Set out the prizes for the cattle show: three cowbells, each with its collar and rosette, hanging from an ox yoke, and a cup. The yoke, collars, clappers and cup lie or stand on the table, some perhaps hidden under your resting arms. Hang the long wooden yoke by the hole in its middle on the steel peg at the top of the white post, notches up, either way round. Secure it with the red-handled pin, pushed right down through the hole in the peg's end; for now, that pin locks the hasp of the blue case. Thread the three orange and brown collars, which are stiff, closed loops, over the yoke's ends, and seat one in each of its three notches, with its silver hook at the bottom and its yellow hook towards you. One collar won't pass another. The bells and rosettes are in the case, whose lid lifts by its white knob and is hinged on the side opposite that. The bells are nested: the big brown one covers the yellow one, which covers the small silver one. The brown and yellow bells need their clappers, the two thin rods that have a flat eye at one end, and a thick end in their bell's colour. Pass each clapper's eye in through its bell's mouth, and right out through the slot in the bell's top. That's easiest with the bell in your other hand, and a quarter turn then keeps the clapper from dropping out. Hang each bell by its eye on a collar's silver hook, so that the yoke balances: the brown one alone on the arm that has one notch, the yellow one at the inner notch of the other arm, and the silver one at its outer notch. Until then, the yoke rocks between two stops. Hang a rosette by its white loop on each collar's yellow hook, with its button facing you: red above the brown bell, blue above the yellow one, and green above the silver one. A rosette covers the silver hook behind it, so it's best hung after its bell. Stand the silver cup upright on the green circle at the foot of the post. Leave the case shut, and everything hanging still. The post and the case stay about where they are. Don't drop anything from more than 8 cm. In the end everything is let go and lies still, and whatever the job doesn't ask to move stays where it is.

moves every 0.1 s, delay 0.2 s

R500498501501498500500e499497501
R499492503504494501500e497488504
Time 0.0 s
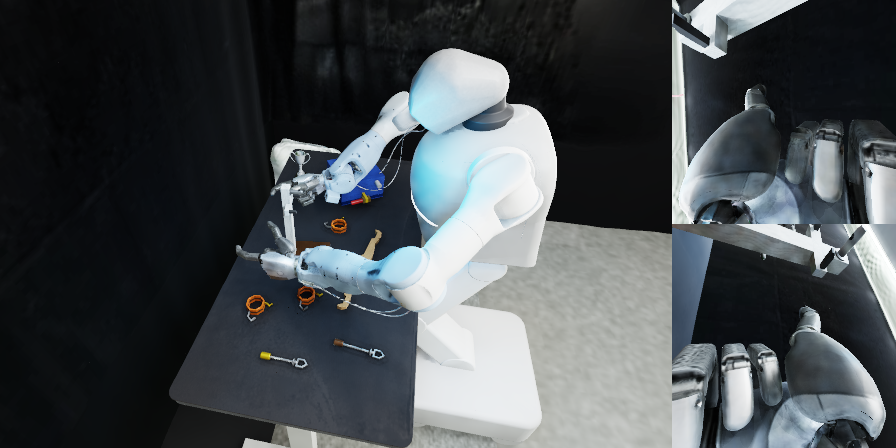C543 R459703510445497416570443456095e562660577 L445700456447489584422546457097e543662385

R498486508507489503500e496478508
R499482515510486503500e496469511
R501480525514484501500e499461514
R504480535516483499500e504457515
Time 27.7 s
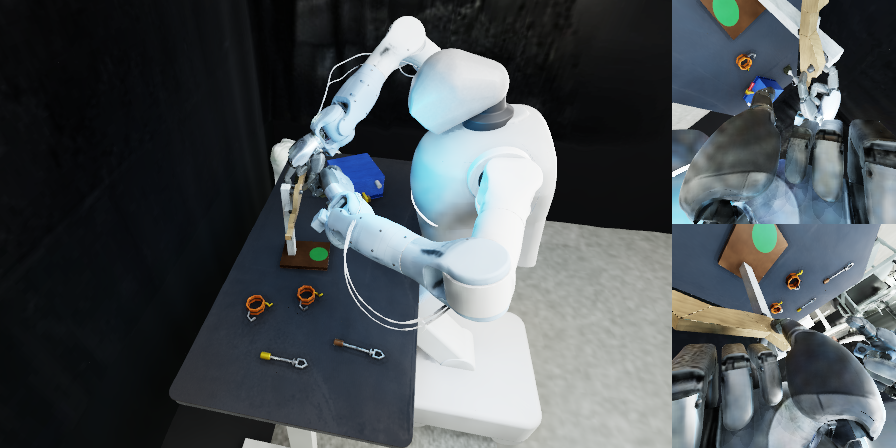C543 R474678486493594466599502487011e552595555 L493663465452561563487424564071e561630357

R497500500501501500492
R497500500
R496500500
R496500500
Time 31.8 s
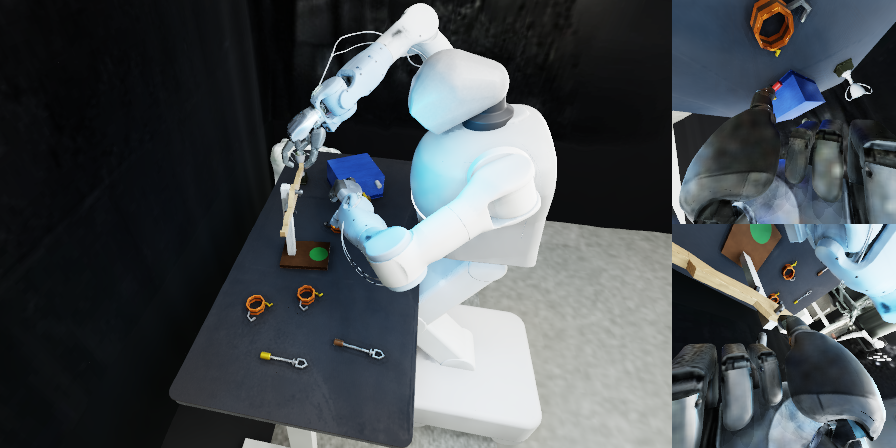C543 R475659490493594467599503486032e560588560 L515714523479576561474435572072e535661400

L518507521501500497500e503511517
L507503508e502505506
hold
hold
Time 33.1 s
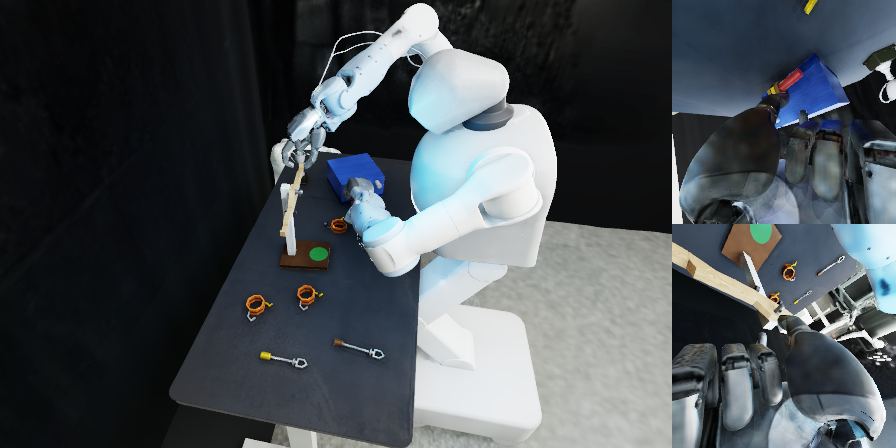C543 R475659490493594467599503486032e560588560 L523722535482576562472436571028e534665414

L500504502500499500500e491486511
L499502502
L500503502
L500503501
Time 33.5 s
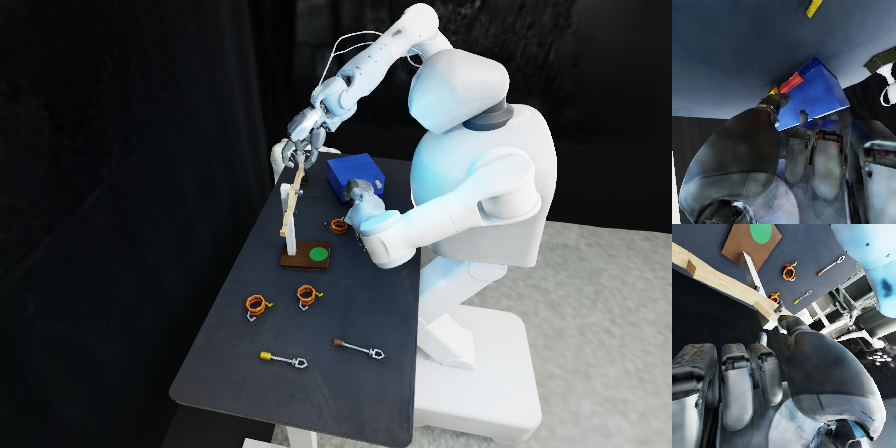C543 R475659490493594467599503486032e560588560 L523724536481577561472436571028e532663417

L501503501e495491509
L500503502e494489510
L499502503
L500503501
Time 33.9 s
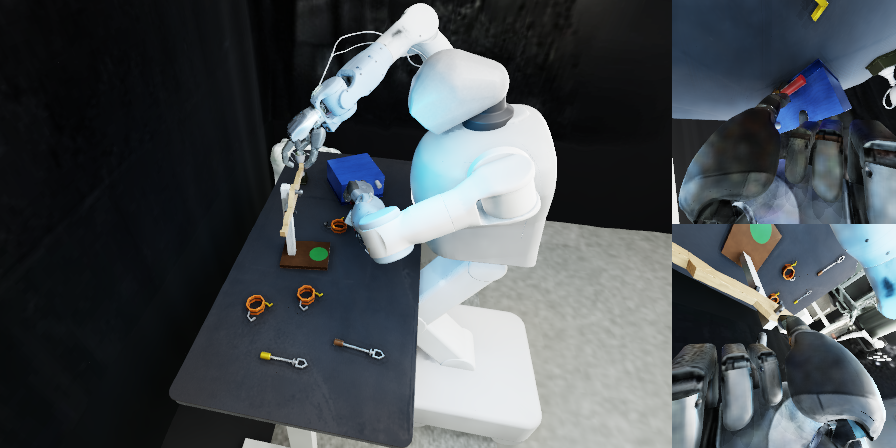C543 R475659490493594467599503486032e560588560 L523725536481577562472436571028e531661419

L500503501500499500500
L500503502
L500504502e498496507
L500503501e498495506
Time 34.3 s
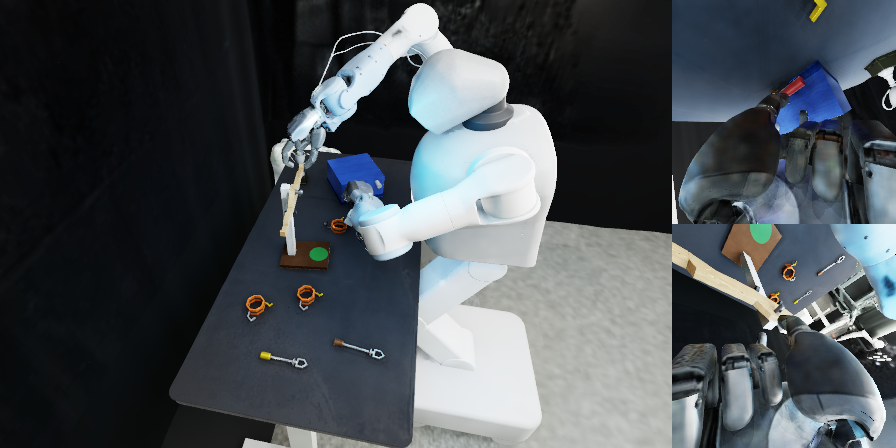C543 R475659490493594467599503486032e560588560 L523726537481577561471436571028e531661421

hold
hold
hold
hold
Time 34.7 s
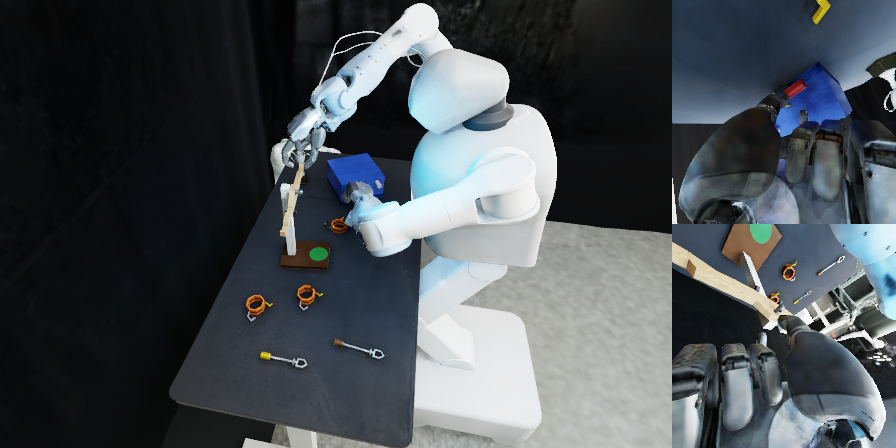C543 R475659490493594467599503486032e560588560 L523727537481577561471436571028e531661423

L500506502
L499512503500499501500
L500513504
L500508503
L501505502
L501506502
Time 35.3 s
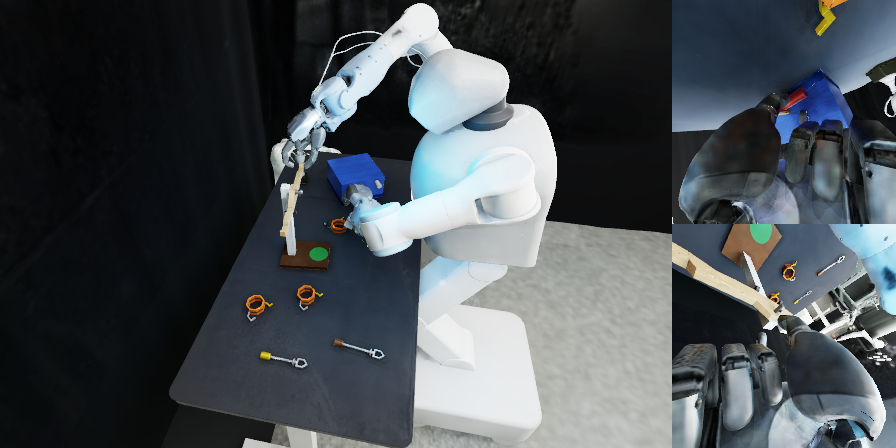C543 R475659490493594467599503486032e560588560 L522731538479576561471436571028e532663425

L501507502
L500507502
L500504501500500500473
L501501501500500500473
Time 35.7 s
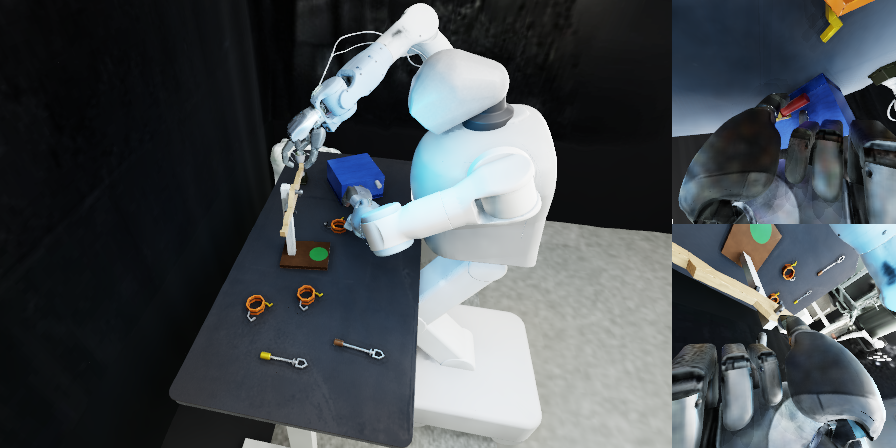C543 R475659490493594467599503486032e560588560 L522734539479576561471436571028e533664426

L501500500500500500491
L501500500500500500491
L500501500499500500491
L496501498
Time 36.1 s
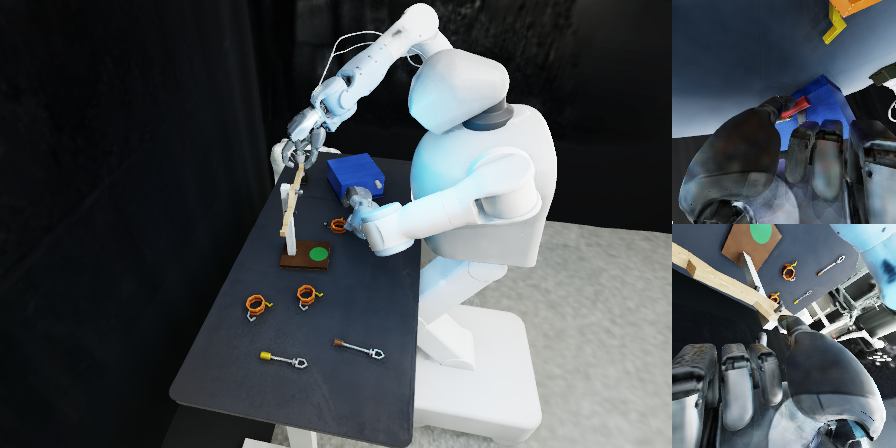C543 R475659490493594467599503486032e560588560 L522734539479576561471435571012e533665427

L493501497
L492501497
L492500497
L493500497
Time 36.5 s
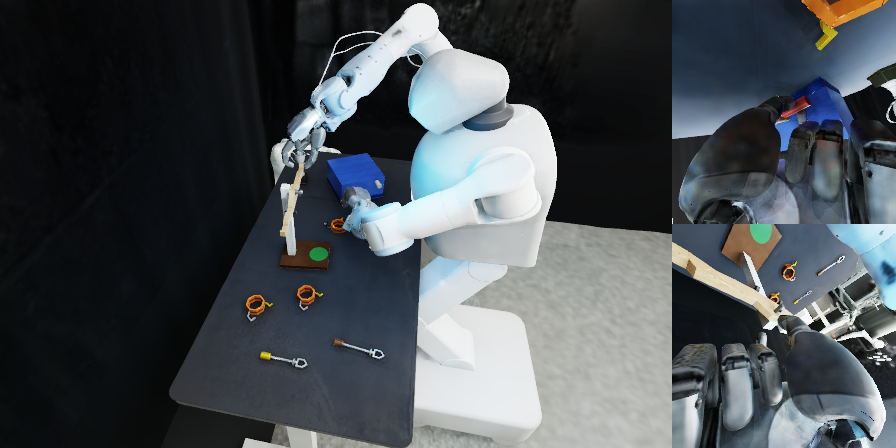C543 R475659490493594467599503486032e560588560 L520734539479577561471436571012e533664427

L493501497
L495501498
L496500498e498495503
L496500498e497495503
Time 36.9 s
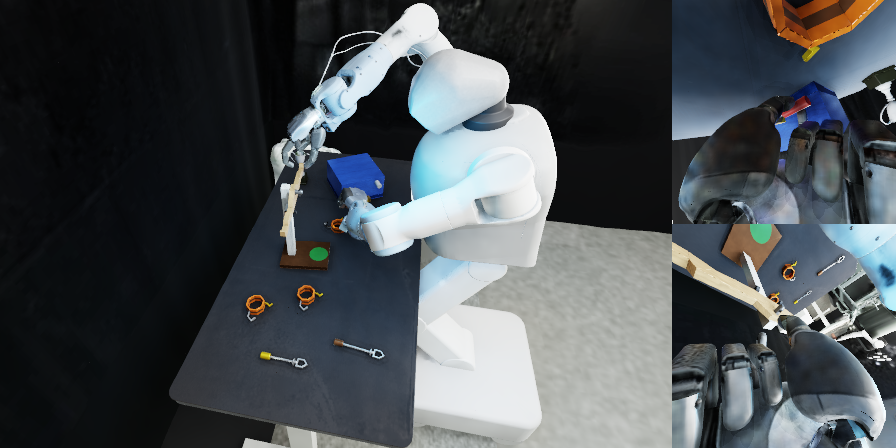C543 R475659490493594467599503486032e560588560 L517734538479577561471436571012e533664426

L495500498
L496501498
L497501498
L497501498
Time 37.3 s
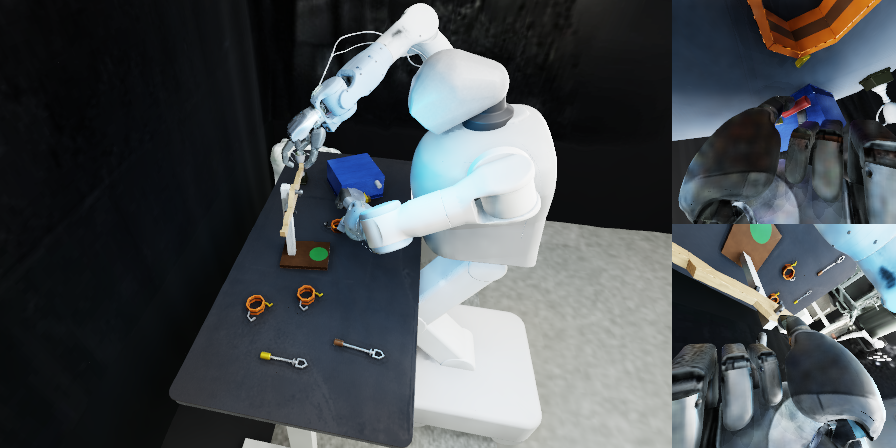C543 R475659490493594467599503486032e560588560 L515734537479577561471436571012e532663427

L496501498
L496501498
L496501498
L496500498
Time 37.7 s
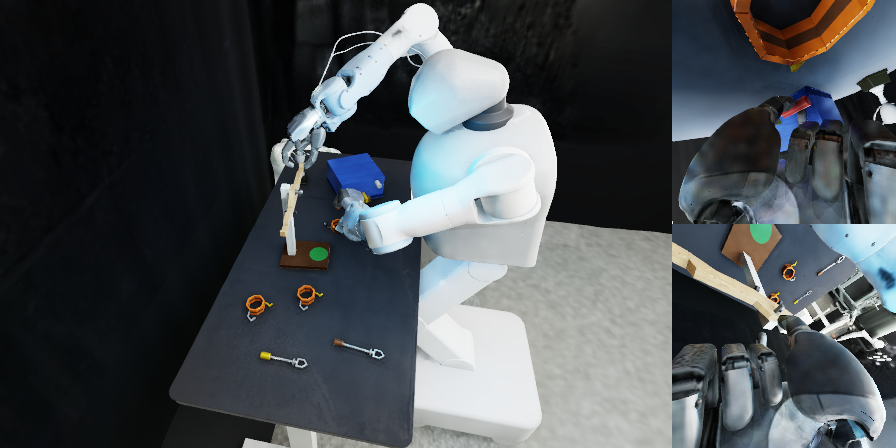C543 R475659490493594467599503486032e560588560 L514734537479577561471436571012e532663427

L496500499
L496500499
L497500499
hold
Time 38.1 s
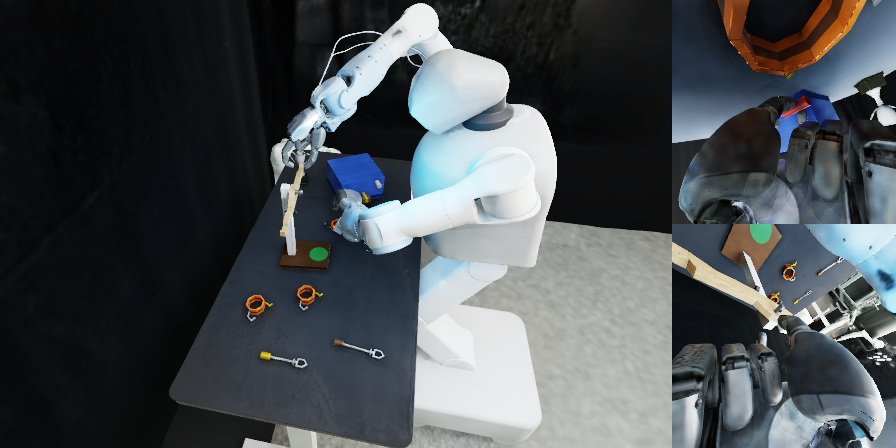C543 R475659490493594467599503486032e560588560 L512735536479577560471436571012e532663426

hold
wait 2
R501501500498501499500e500502502
R504503498493502495500e499506507
R509506495486505490500e498512513
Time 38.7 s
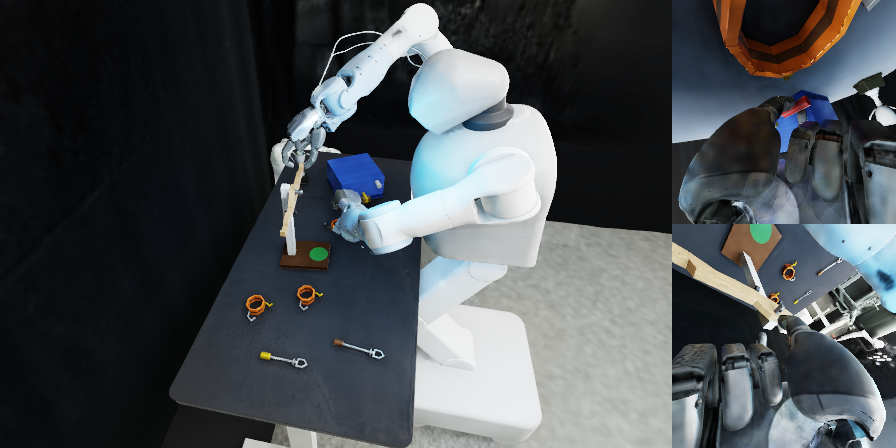C543 R475659490493594466599502485032e560589561 L512735536479577561471436571012e532663427

R512508493479507486500e498518519
R512507494475509483500e499523523
R511504496472511481500e500527525
R509501499469513480500e503529527
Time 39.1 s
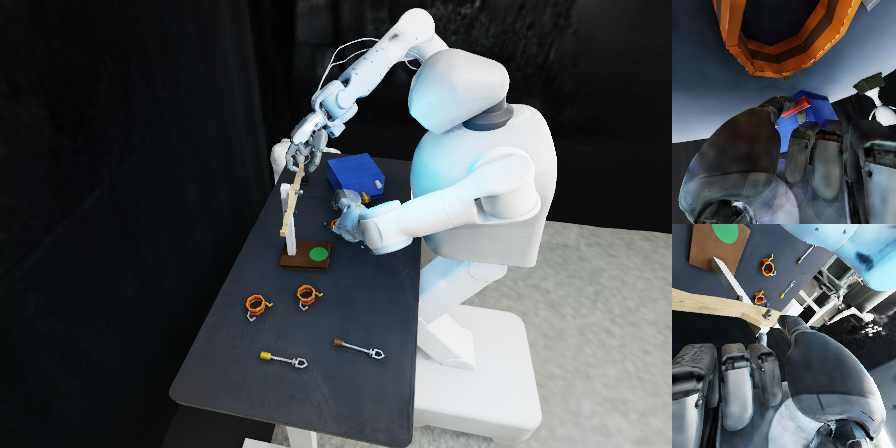C543 R479662487506580440595477478032e560596568 L512735536479577561471436571012e532663426

R506498504468515480500e506531527
R502496509469516480500e509531526
R498495514471516481500e511530523
R495496518473515483500e512527521
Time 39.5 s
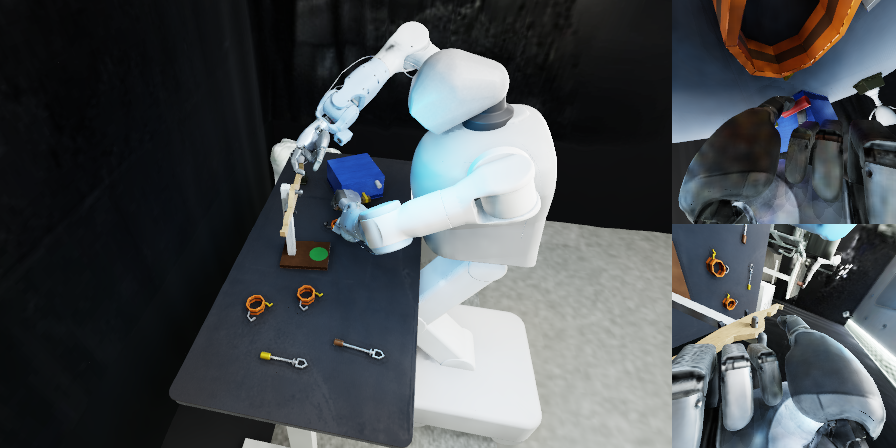C543 R482661488507541409577440480032e563608578 L512735536479577561471436571012e532663426

R494498521476514485500e513523517
R495498521480513488500e513518514
R496499517486510491500e510514510
R497500511492506495500e506508506
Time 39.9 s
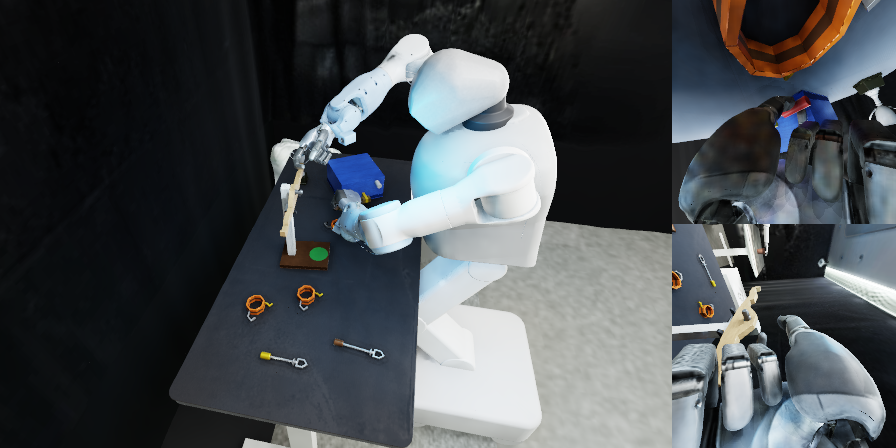C543 R480659497492505400558419491032e567617586 L512735536479577561471436571012e532663426

R499501504497502498500e502503502
hold
hold
hold
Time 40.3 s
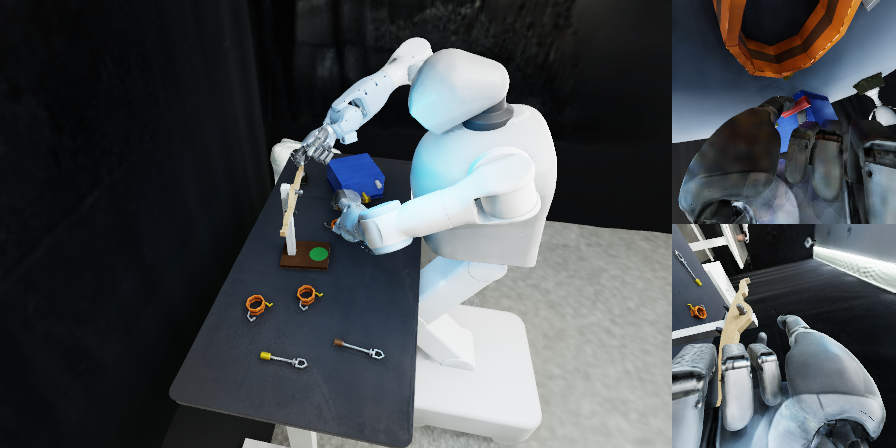C543 R479660499487499401554416494032e569620588 L512735536479577561471436571012e532662426

hold
L499499498e499499499
L494496494497500502491e497494495
L487493488494499504491e494488490
L480489482492498507491e491482485
L476484476489498509491e490476481
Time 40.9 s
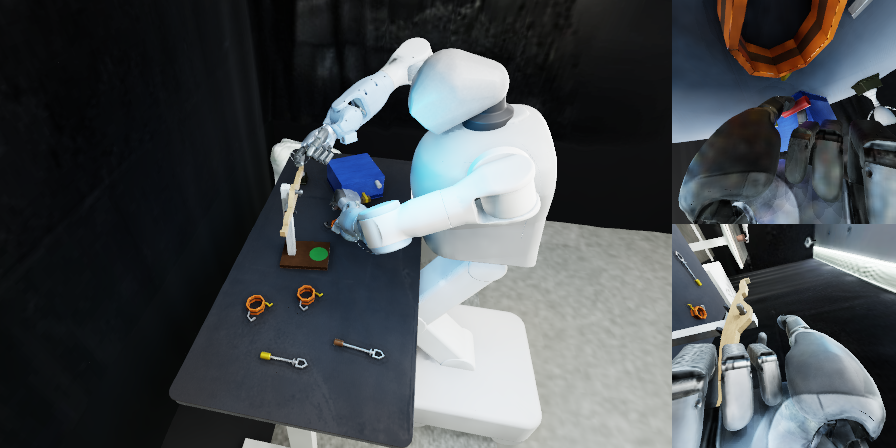C543 R479660499487498401554416494032e569620588 L510733533477579557472438574012e531659423

L472478471488497510491e490471477
L469471466487495512491e491467474
L468464462486494514491e494463471
L468457460486494515491e497461469
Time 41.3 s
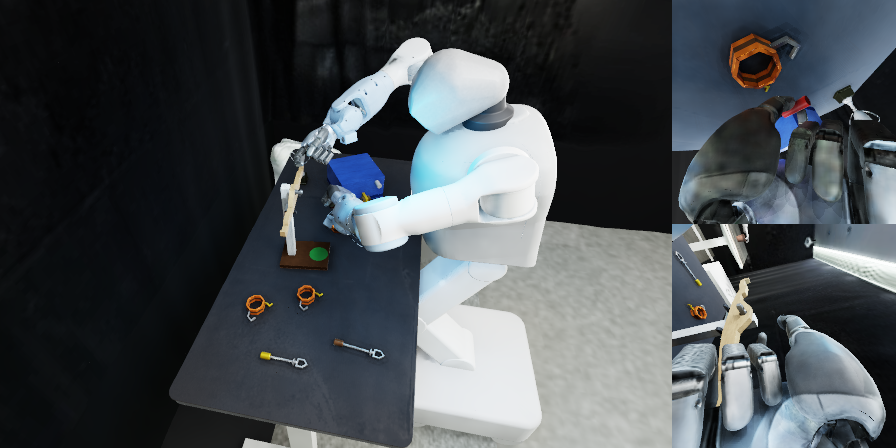C543 R479660499487498401554416494032e569620588 L499724521462583541477449583012e527648414

L471451458486493516491e501459468
L474445456487492517491e506459468
L478441456488491518491e510461467
L483437456489490518491e514463468
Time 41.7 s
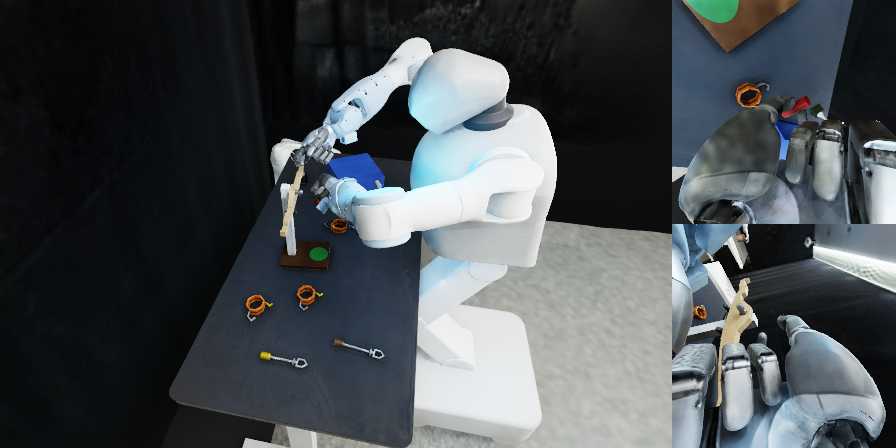C543 R479660499487498401554416494032e569620588 L487703503440578519479462590012e527631401

L489437458491491518491e517467469
L495438461492491518491e519471471
L499442464493491516491e520476475
L502447468495492515491e519480478
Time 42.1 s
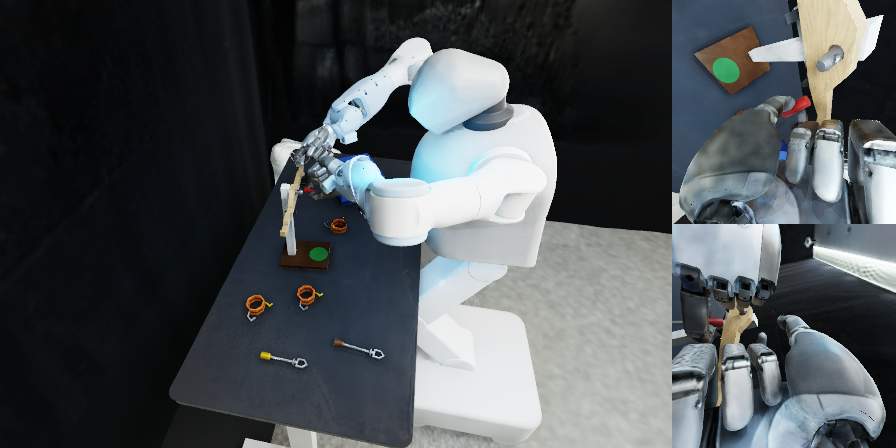C543 R479660499487498401554416494032e569620588 L482677485420560498475469592012e533617388

L505454472496493514491e518484481
L506463477497494511491e515488485
L505473484498495508491e511492490
L502484491499497505491e506496494
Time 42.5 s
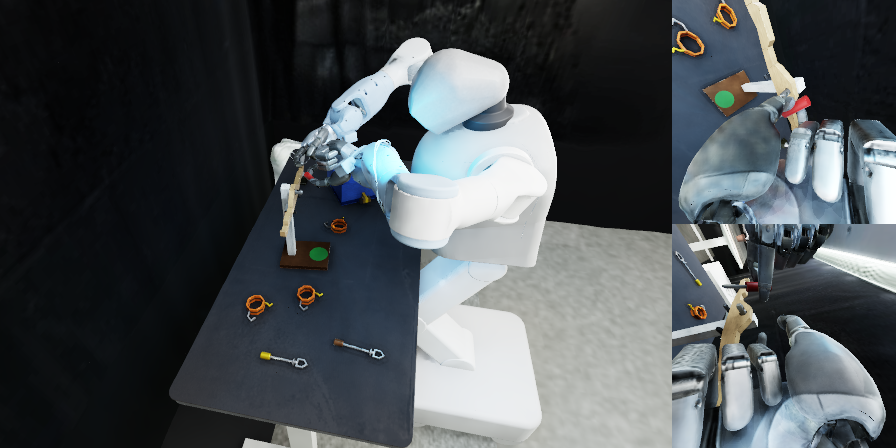C543 R479660499487498401554416494032e569620588 L485657473411543486472470591012e540610380

L501494497e503499497
hold
hold
hold
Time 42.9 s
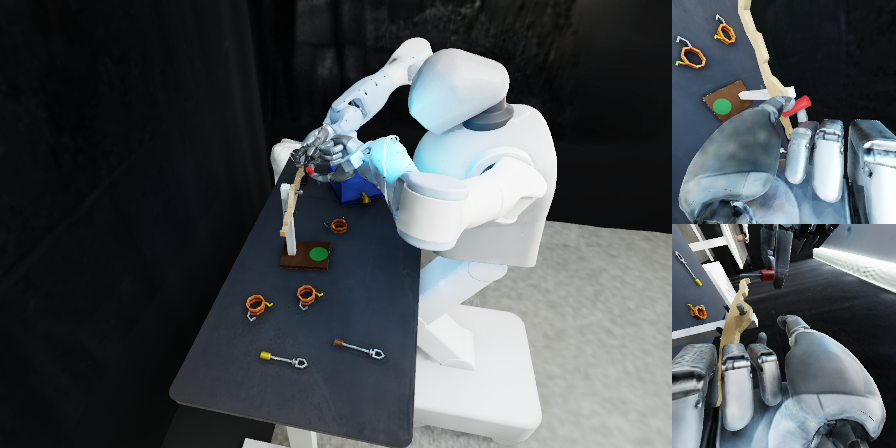C543 R479660499487498401554416494032e569620588 L485653471409539484470470591012e542607379

hold
L498502502498500501491e497496505
L493506507492500504491e491486521
L487509512484500509491e485475539
L482507513479500514491e486468552
L479502511478500517491e492467556
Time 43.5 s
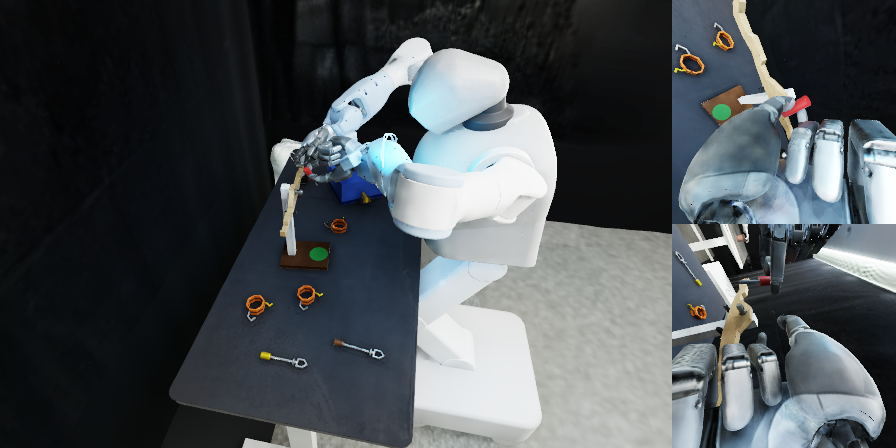C543 R479660499487498401554416494032e569620588 L482656473407530479472479594012e540602387

L481496507481500516491e498472549
L489494504488500511491e501483531
L496496502495500504491e501493512
hold
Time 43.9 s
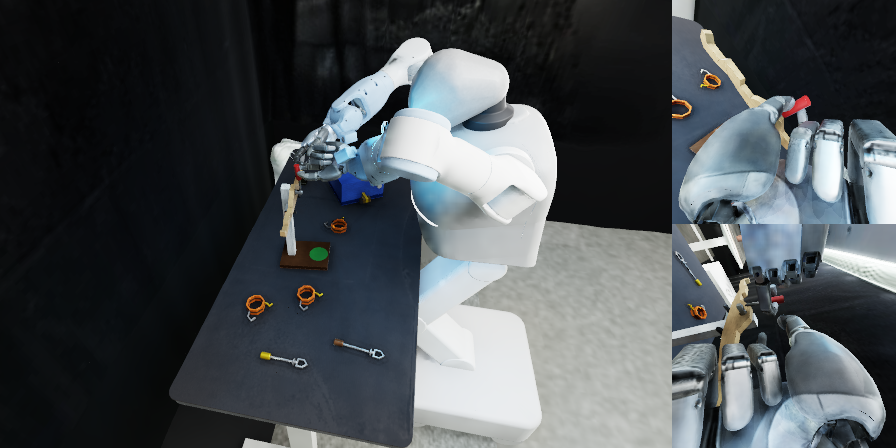C543 R479660499487498401554416494032e569620588 L475655476404503474474498596012e537592404

hold
hold
hold
L500501501500500503491
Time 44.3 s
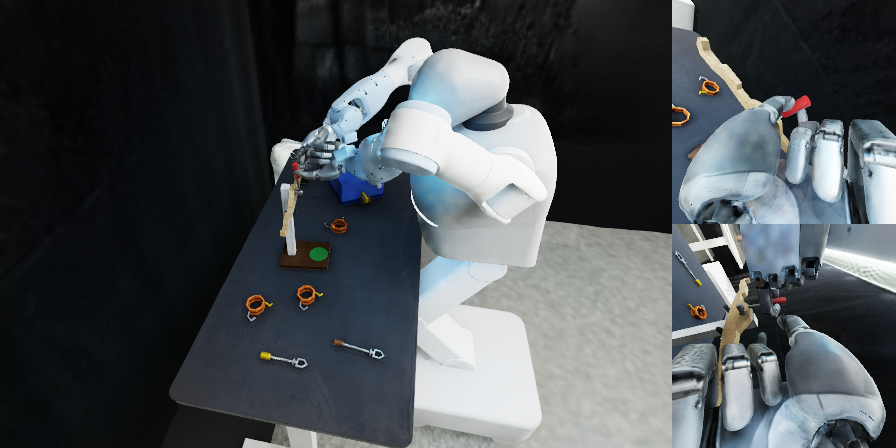C543 R479660499487498401554416494032e569620588 L474655477404502473473499596012e537592407

L500503500500500506491
L501505499500500507491
L501504500500500507491e498499516
L501504500500500503491e501492518
L500503501
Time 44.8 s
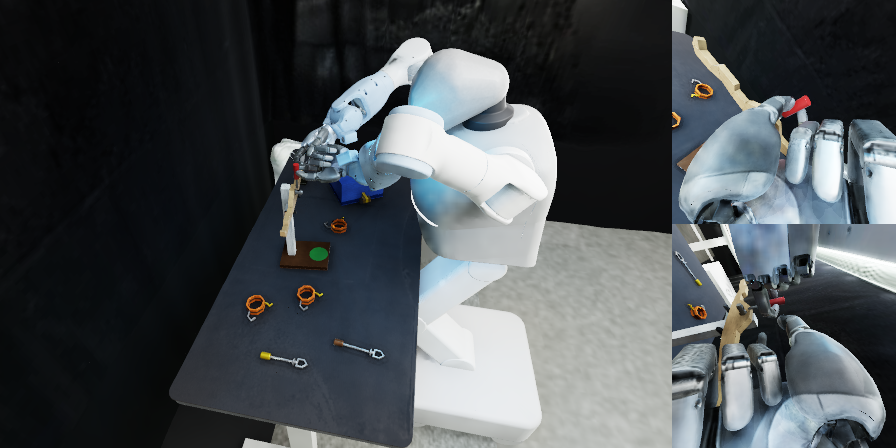C543 R479660499487498401554416494032e569620588 L475656476404493473473496596012e535593409

L500503500
L500504500
L500504500
L500503500
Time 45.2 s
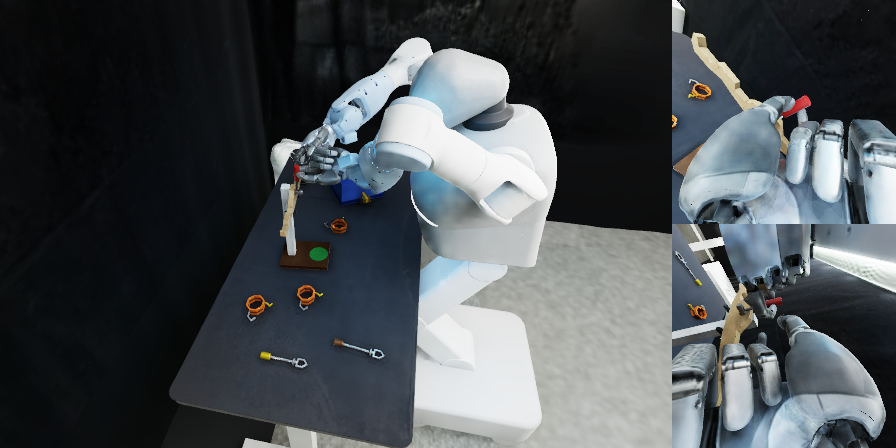C543 R479660499487498401554416494032e569620588 L475657477404492474474496596012e535592412

L500504499
L500505499
L500504499
L500502500
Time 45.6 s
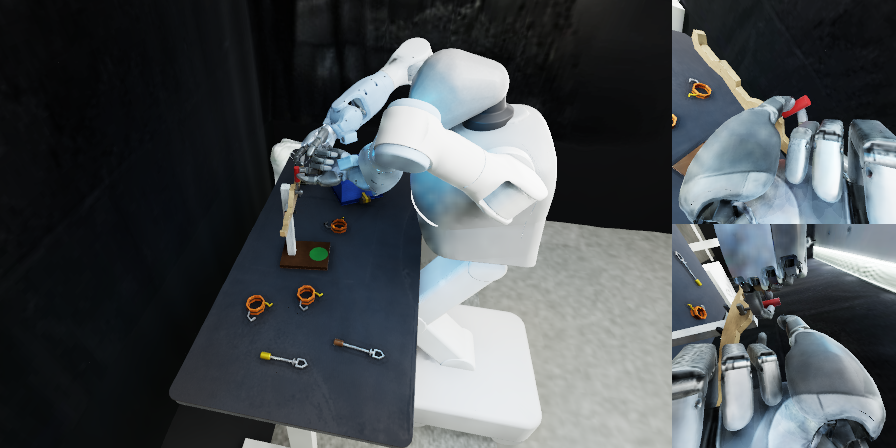C543 R479660499487498401554416494032e569620588 L475659477404492474474496596012e535593412

hold
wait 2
L500503499
L500505499501500501491
L500505500
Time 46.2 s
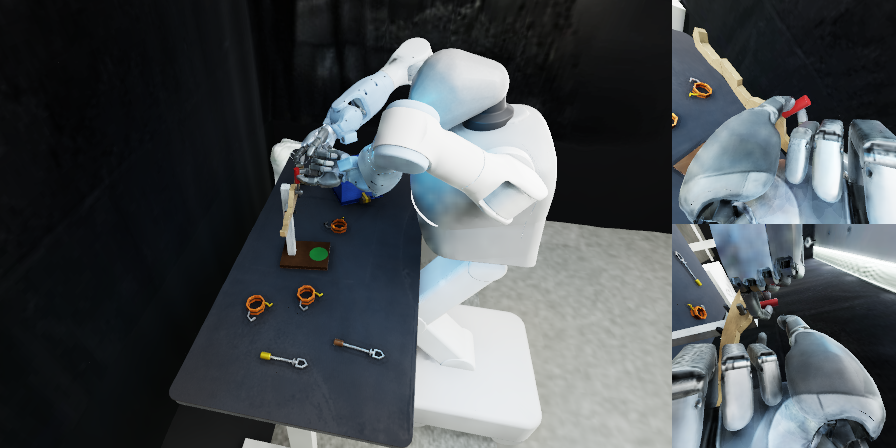C543 R479660499487498401554416494032e569620588 L475660477404492474474496596012e534595412

L499505499
L499505499
L500504500
L500503500501500500491
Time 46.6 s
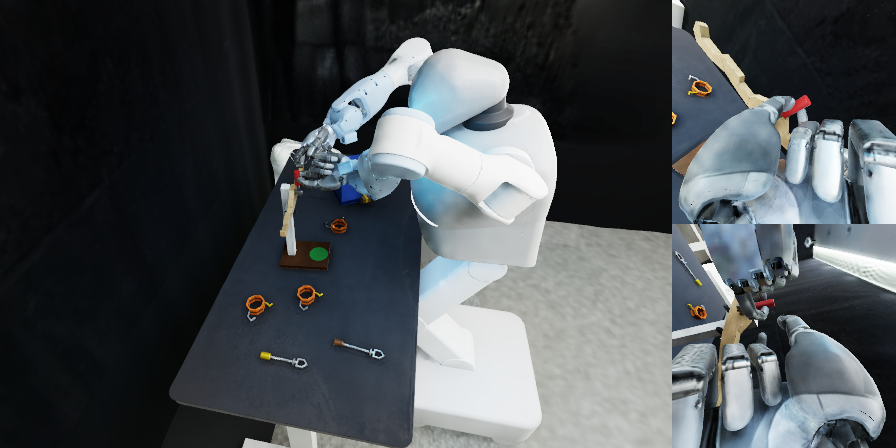C543 R479660499487498401554416494032e569620588 L475662477404492474474495596012e532597411

L500503500
L500504499
L500504499
L500504500501500501491
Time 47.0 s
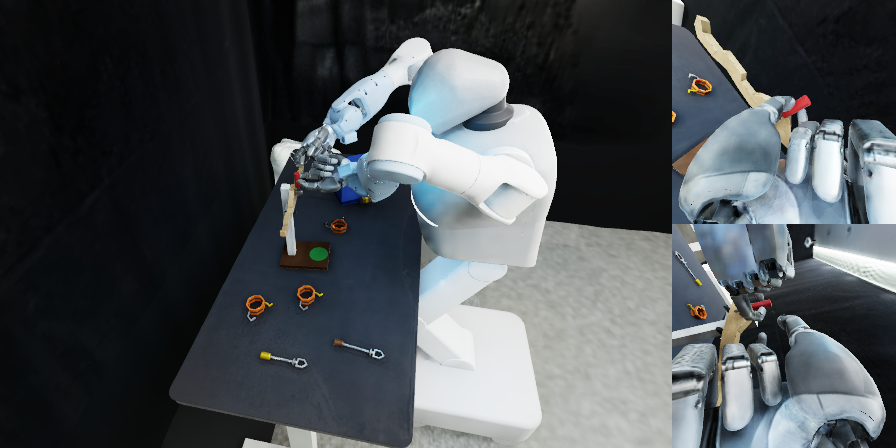C543 R479660499487498401554416494032e569620588 L475663476404492474474495596012e531600411

L500503500
L500503499
L500503500
L499504500
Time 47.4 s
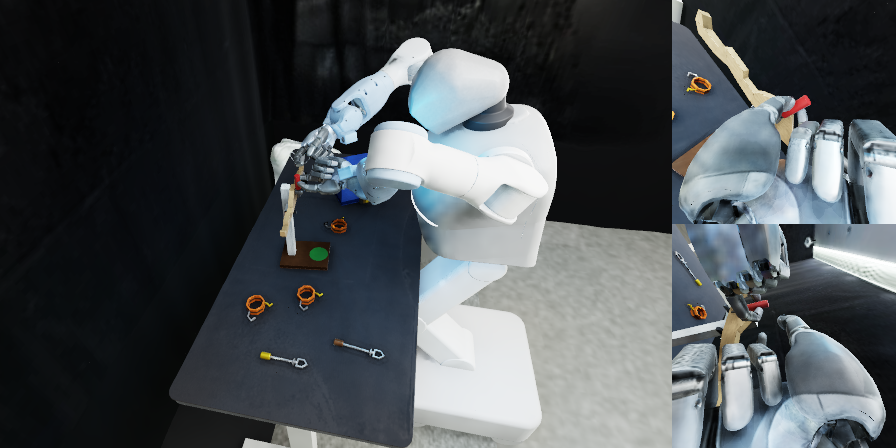C543 R479660499487498401554416494032e569620588 L475665476404491474474494596012e530603410

L500504500
L500502500501500500491
L500501500501500500520
L500501500500500500520
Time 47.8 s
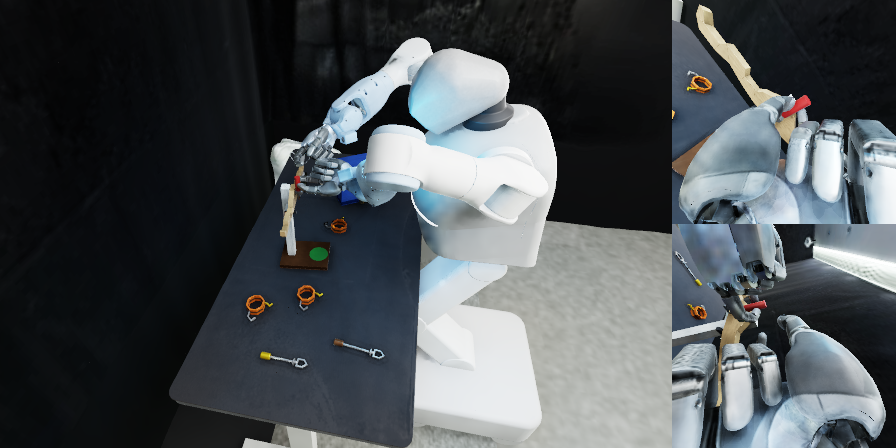C543 R479660499487498401554416494032e569620588 L475666476404491474474493596012e530604409

L500501500500500500513
hold
hold
hold
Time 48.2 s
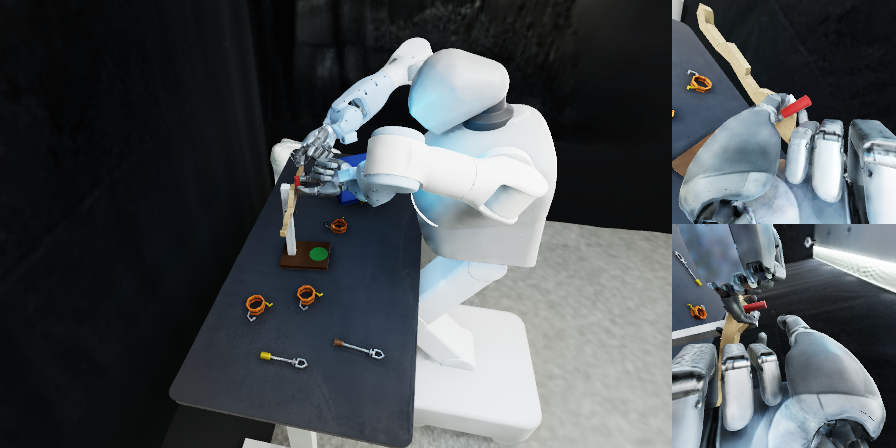C543 R479660499487498401554416494032e569620588 L475666476404492473474493596026e529605410

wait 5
L512509511500503496500e498503505
L535526530499507489500e495508515
L540529532499508488500e494510517
L520514515499504494500e497505508
L503503502
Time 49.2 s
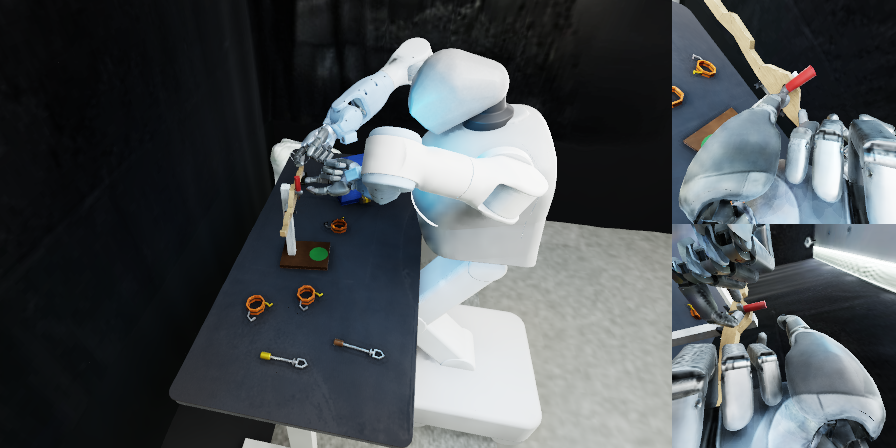C543 R479660499487498401554416494032e569620588 L486674486402503481481496598026e528606413

hold
hold
hold
L499502499e500500499
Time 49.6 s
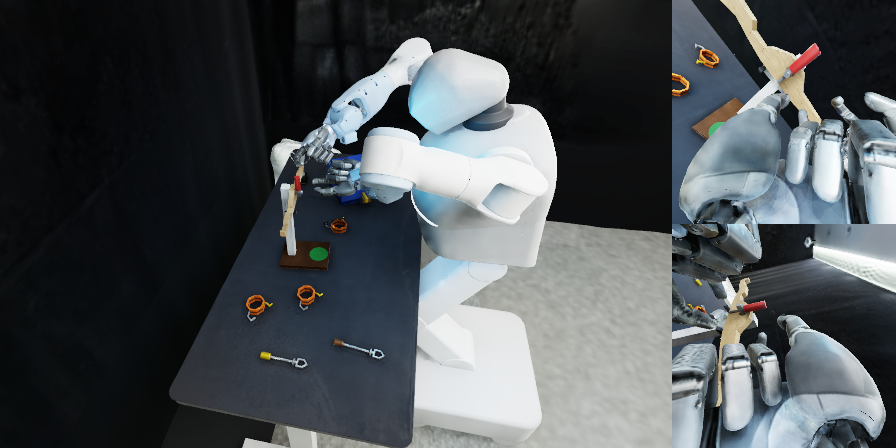C543 R479660499487498401554416494032e569620588 L487675486402504482482497598026e528607414

L498507495500498497500e500501498
L496515490500496492500e500501497
L493522485501494489500e500502496
L492527481501491487500e500503495
L494532477502489484500e499504494
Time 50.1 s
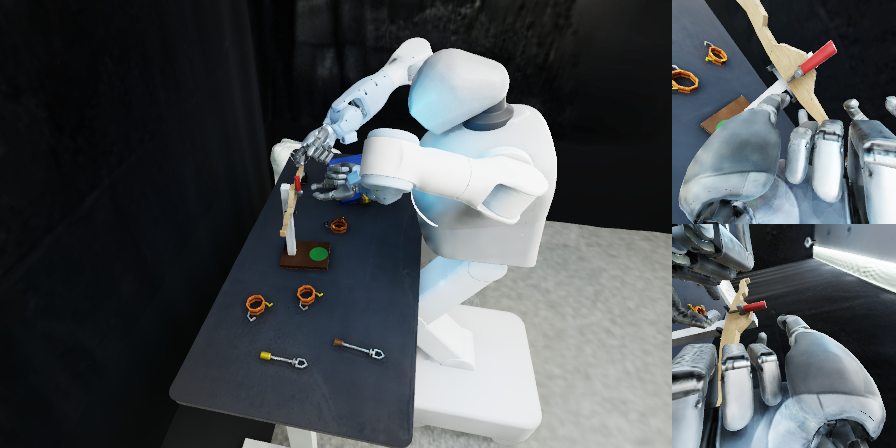C543 R479660499487498401554416494032e569620588 L485681482404514476476499597026e528608413

L496537473503488481500e500504493
L498540471504486479500e500505492
L501540471507484478500e500506491
L504540472509483478500e500506491
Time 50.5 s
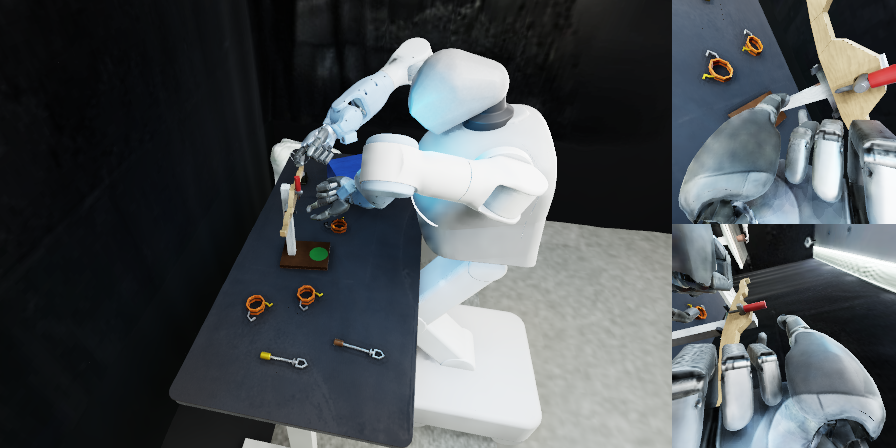C543 R479660499487498401554416494032e569620588 L483697471418541460459505591026e528610410

L507540474511481478500e500507491
L509538476513479478500e500507490
L509534480515478479500e501507489
L508529484518477480500e501507488
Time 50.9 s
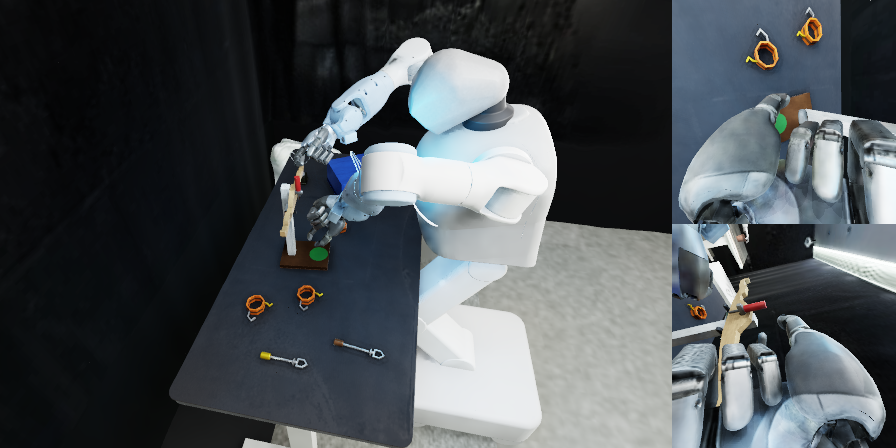C543 R479660499487498401554416494032e569620588 L485714460451572451436509577026e528612406

L506525488520476483500e502506488
L501520491520475486500e502507489
L495516492521474488500e502507489
L489512493522473491500e502507489
